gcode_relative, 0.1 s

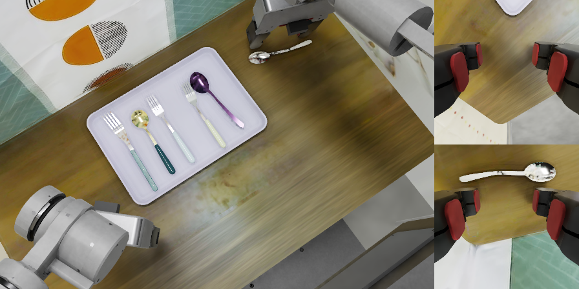R 585 -309 31, 21 -8 -97, 35 94 0, 106. L 370 270 96, 0 1 -100, -71 -70 0, 106. Camera 222 128 1032, 20 -14 -97, -56 -83 0

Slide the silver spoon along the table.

T1 G91 G1 X-0.8 Y0.1 Z-4.9 A0.0 B0.0 C0.0 S105.9
